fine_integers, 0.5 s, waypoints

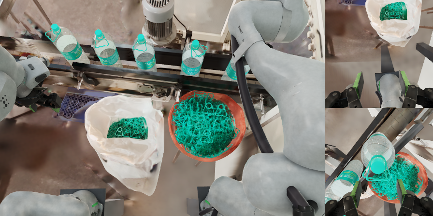R 547 -367 367, 6 -5 -100, -82 -57 -2, 68. L 325 341 365, 0 1 -100, -5 -100 -1, 69. Camera 50 -33 1084, 35 -2 -94, -2 -100 1
54698,-36715,36704,27651,-14495,1115,6779,32506,34057,36465,-31299,842,15,6900

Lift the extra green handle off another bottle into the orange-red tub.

54521,-36434,36214,27638,-14508,1141,6760,32668,33903,36411,-31376,811,-54,6818
